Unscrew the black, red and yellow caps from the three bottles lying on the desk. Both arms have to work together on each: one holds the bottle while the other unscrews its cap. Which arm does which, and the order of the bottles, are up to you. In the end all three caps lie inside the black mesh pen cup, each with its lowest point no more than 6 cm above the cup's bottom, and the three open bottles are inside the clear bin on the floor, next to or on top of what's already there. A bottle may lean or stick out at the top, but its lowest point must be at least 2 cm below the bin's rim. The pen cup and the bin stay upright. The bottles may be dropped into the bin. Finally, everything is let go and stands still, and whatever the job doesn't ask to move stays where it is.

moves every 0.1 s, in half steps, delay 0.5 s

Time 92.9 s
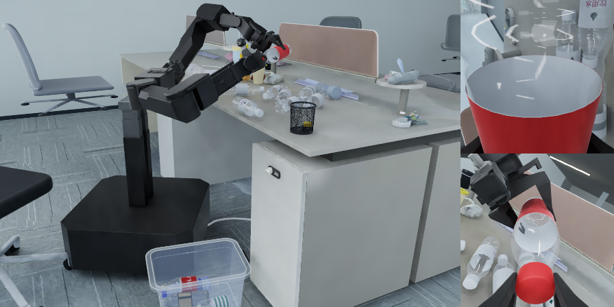C520 R534557688554491583570449449029e457573591 L556557714574554460458584535058e469515788

R496498498445508415490e500510496
R496498496444508413490e498514496 L498500496
R491498495447506415490
R493500491445508415490
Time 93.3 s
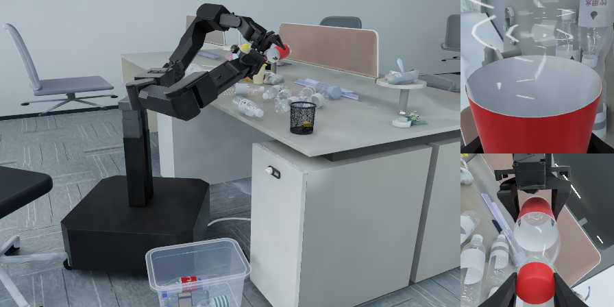C520 R535558688555492583530409472029e457572591 L556557715574554461458584535058e469515789

R493500489444508413490 L495500494
R495500492444510413490 L496500496
R497498490449510419490 L498500496
R497496490452508425490e493506495
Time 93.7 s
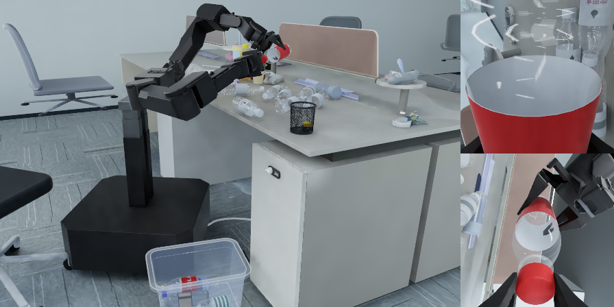C520 R535558688555492583470405511029e456572591 L556557715575554460458584535058e469515789

R494496485457508432490e489510493
R490494479466504443490
R487496471475504456490
R484496465482506468490 L504496504
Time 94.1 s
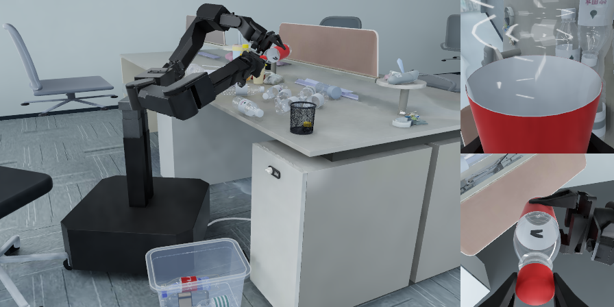C520 R534558687555492583420467550029e455572591 L556557715574554460458584535058e469515789

R486496467488506479490 L502496504
R485494473495502488490 L502498504
R489498487497500494490 L502498504
R493498493
